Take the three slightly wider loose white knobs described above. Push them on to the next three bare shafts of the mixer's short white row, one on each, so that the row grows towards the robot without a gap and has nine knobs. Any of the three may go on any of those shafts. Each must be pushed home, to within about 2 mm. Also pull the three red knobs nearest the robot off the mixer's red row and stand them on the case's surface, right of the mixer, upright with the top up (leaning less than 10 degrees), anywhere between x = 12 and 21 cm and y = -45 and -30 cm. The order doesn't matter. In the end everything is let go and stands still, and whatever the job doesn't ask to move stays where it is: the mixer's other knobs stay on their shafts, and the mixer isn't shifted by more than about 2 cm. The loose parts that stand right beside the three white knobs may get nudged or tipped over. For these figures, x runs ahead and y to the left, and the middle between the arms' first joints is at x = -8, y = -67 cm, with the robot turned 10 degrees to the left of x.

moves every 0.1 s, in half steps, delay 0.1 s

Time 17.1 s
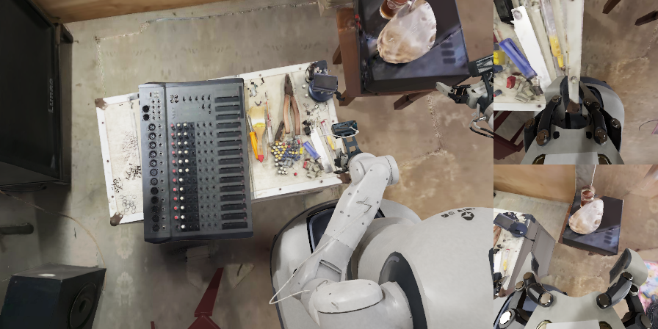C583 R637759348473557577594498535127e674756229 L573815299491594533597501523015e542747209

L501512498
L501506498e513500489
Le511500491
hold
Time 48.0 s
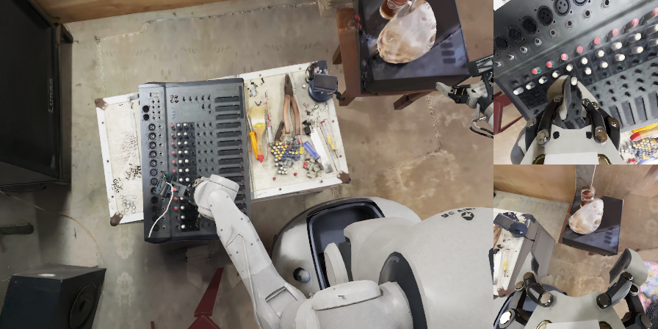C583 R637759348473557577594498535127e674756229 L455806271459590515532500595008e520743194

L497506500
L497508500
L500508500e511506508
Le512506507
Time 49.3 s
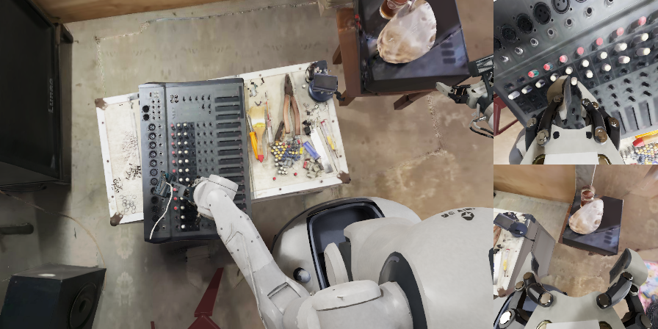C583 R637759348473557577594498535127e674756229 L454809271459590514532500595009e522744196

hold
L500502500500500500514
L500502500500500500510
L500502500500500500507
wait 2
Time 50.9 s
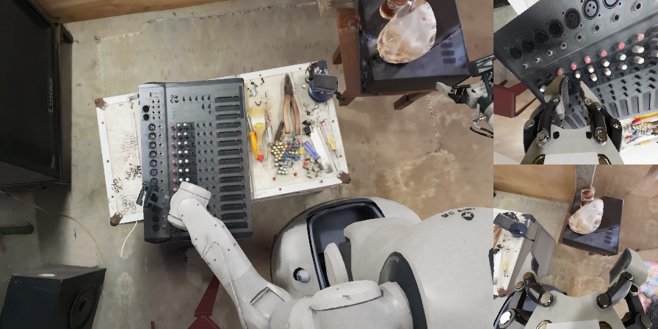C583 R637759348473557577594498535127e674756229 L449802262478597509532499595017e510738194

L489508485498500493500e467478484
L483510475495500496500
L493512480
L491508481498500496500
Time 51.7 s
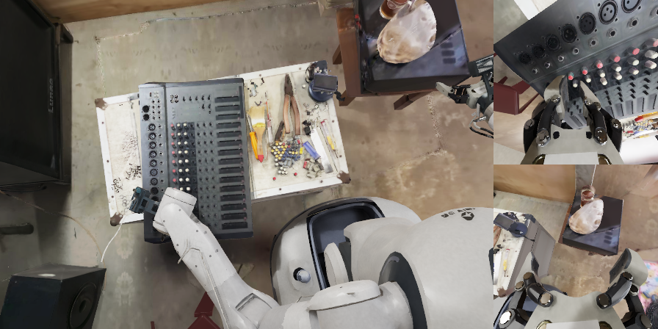C583 R637759348473557577594498535127e674756229 L446804257484598507533499594017e503733191

L499504494
L499502494
L501502496
hold
hold
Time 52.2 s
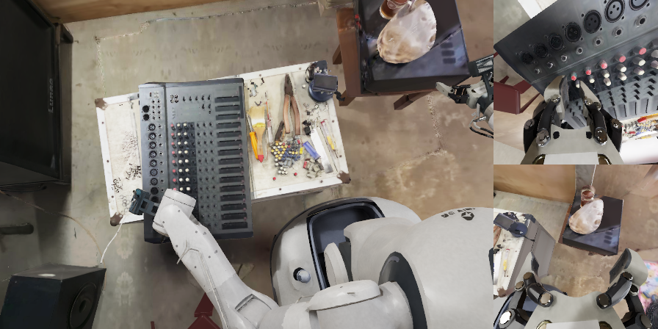C583 R637759348473557577594498535127e674756229 L446804257484598507533499594017e503733191

hold
L498506499
L497512500
L499514502
L502514504e487490501
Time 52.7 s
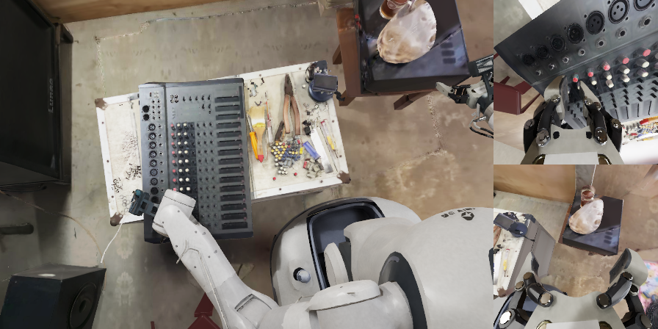C583 R637759348473557577594498535127e674756229 L445806256483598506533500594017e503733191

L502514504e484488498
L498514496
L501510496
L501504498
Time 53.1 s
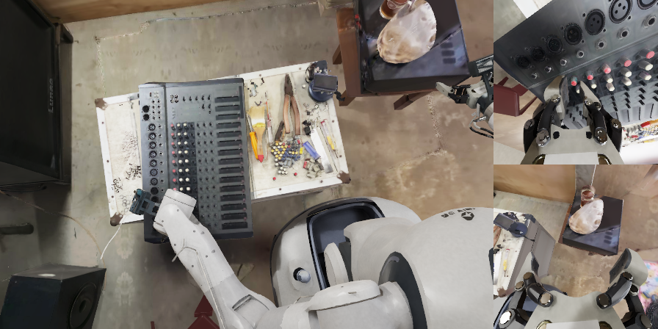C583 R637759348473557577594498535127e674756229 L445808256483598506533499594017e501732191

hold
hold
L502502501498498499483
L502502501498498499483
L502500501500500500492
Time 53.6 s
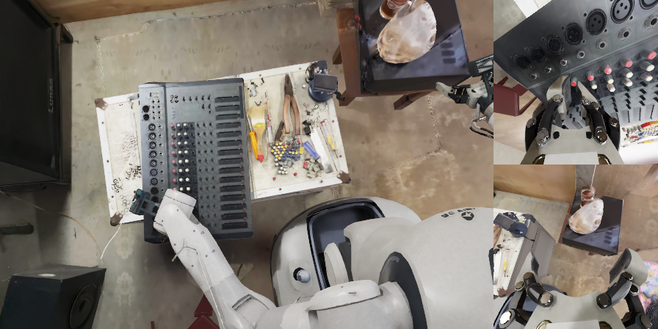C583 R637759348473557577594498535127e674756229 L445808256484598506532500595008e501732191

L502500501500500500493
L502500501500500500493
L502484501
L500466500
L514444505500508500493
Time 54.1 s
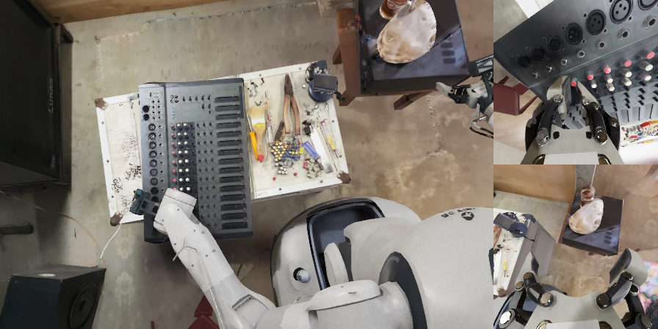C583 R637759348473557577594498535127e674756229 L446804257484599506533500594008e500730189

L524434508500516500493
L541456518500524503493e475464467
L558482522500528503493e477468471
L561500515496528502493
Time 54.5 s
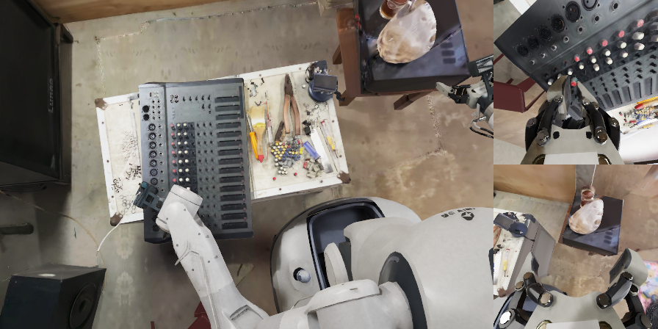C583 R637759348473557577594498535127e674756229 L456797260485599509548499588008e498727185

L561502518499526502493
L562504523502528501493
L562506520500526500493e488484493
L562506520500524500493e480480497
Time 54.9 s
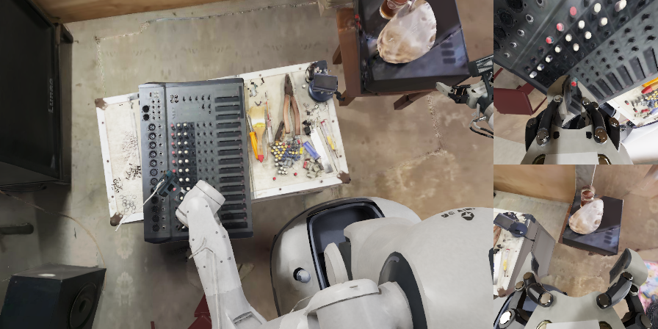C583 R637759348473557577594498535127e674756229 L468798265487598512563499578008e496725183

L563504522498528503493
L562506520499526502493
L562504523500526500493
L564502527502528501493
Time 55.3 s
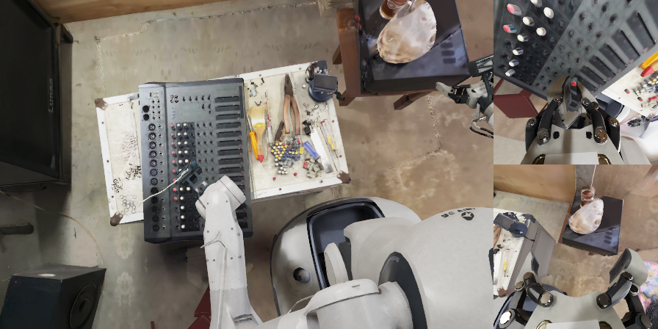C583 R637759348473557577594498535127e674756229 L479799268489599513574500567008e494723184

L563502526502526501493e482488514
L563502526502526501493e479488519
L563502526500528503493
L561502525500526500493
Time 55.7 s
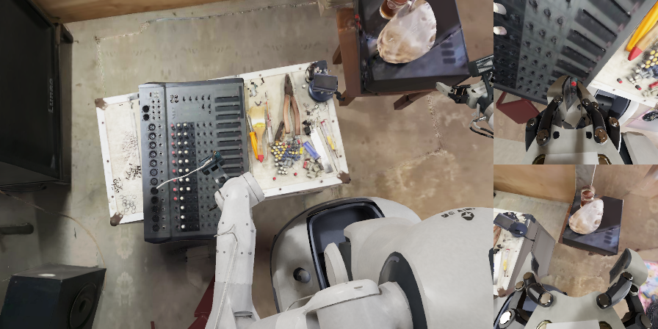C583 R637759348473557577594498535127e674756229 L492800273491598515585500552008e492722187

L563502526500526500493
L566504528502528501493
L566502526503526500493e490500530
L560516524500526500493e494502532
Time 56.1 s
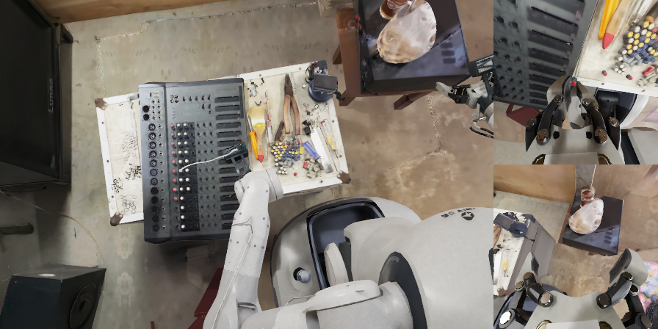C583 R637759348473557577594498535127e674756229 L505801277494598517593499536008e492724192

L551526522500528503493
L547530520500524500493
L526532512500516500493
L507534508502510501493
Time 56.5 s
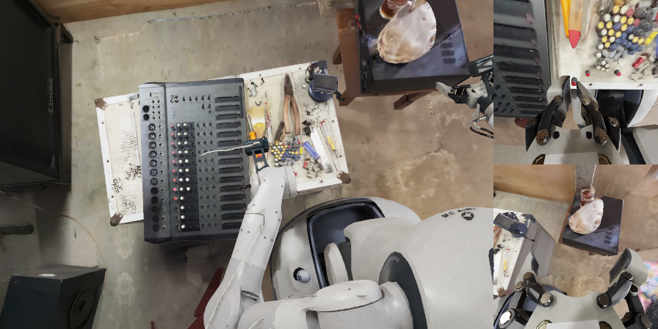C583 R637759348473557577594498535127e674756229 L514807280497598517598500520008e493726196

L499532502500508500493
L500526500500506500493
L498520503502504501493
L500516503502504501493
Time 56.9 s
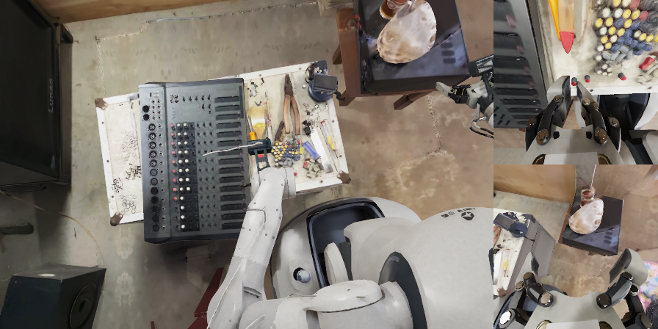C583 R637759348473557577594498535127e674756229 L514813280497598518599500515008e494728197

L499514502
L498514503500504500493
L498514503e497498508
L499512504502504501493
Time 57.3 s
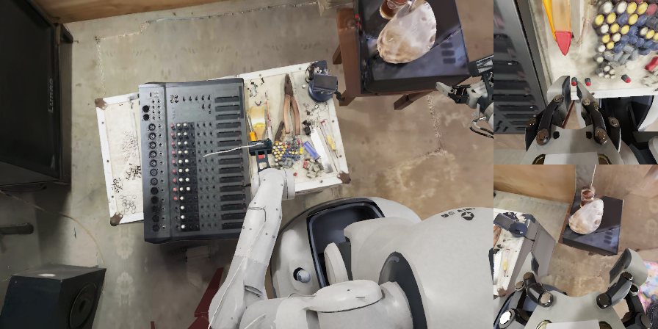C583 R637759348473557577594498535127e674756229 L514815280498598518599499513008e495728198

L496506502
L496502502
L496502499
L496502499
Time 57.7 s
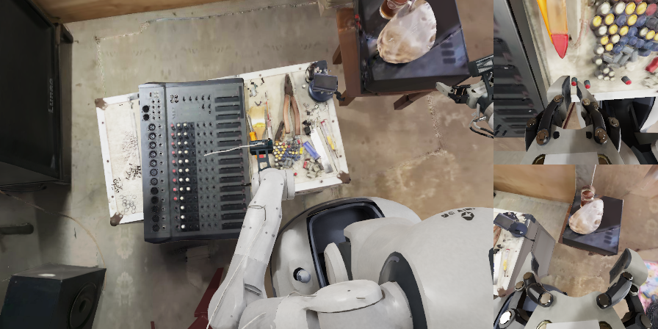C583 R637759348473557577594498535127e674756229 L514816281498598518599500512008e495728198

L496500499
L494500501
L496502499
L497502500
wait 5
L496502499
L496504499
L497504500
L497504500
L497504498
L497504498
L497504498
L498504496
L498504496
L498504496
L498504496
L498504496
L498504496
L498504496
L498504496
L498504496499500502514
L498504496499500502507
L500504497
hold
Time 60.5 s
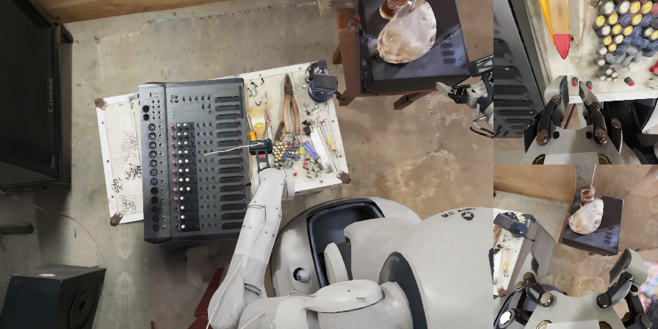C583 R637759348473557577594498535127e674756229 L514817281497598518599501512015e495728199

hold
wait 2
L500480500
L500460500
L503444522506512499500
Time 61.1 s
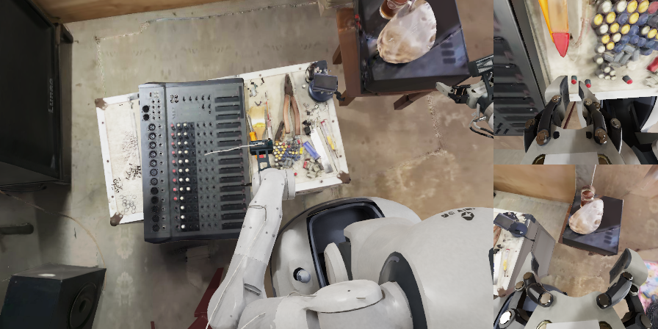C583 R637759348473557577594498535127e674756229 L514812281498598518599500510015e493727199

L509440541511524498500
L516456563516528499500
L517478572514526501500
L517492562510520500500
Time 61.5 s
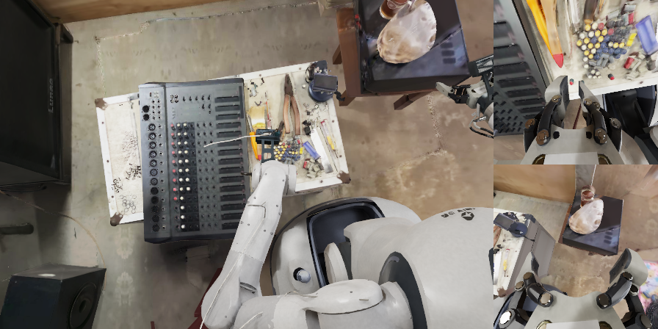C583 R637759348473557577594498535127e674756229 L517805291502597526600500494015e492726202

L518496563510522500500
L519498569513524499500
L517498562510520500500
L517498562510520500500
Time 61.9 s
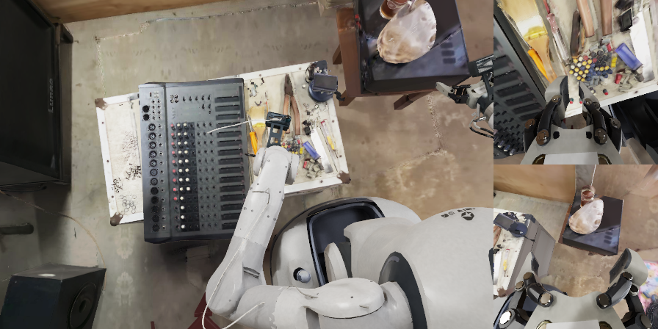C583 R637759348473557577594498535127e674756229 L520805303507595531598500479015e494728210

L521496570513524499500
L517496562510522500500
L515498561510522500500
L519498569512524501500
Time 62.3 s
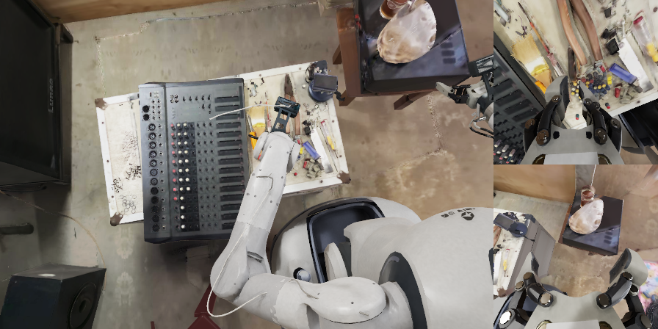C583 R637759348473557577594498535127e674756229 L524805315513592537593502462015e496729218

L517498562510520500500
L517498562510520500500
L516500566512524501500e525504548
L517498562510520500500e524502545
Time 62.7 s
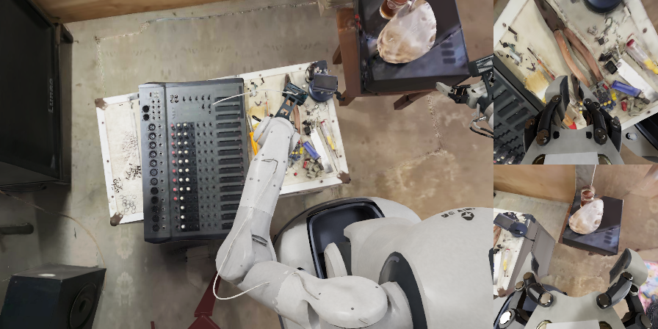C583 R637759348473557577594498535127e674756229 L528805327519589541585506447015e500729227

L517496562510518497500
L515496561510520500500
L514498555509518501500
L508498536506512499500
